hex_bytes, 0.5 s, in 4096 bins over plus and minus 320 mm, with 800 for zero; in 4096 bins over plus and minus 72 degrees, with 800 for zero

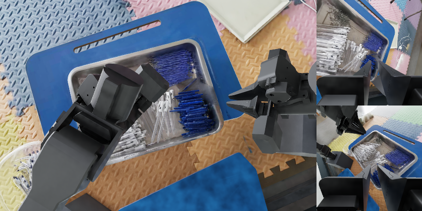R 146 488 96, -76 65 8, 34 29 89, 13. L -43 535 110, 25 84 48, 64 -52 56, 13. Camera 761, 0 98 17, 100 0 0

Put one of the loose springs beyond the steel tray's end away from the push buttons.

800800800800800800D70898792A81A2D7A86B3DA0
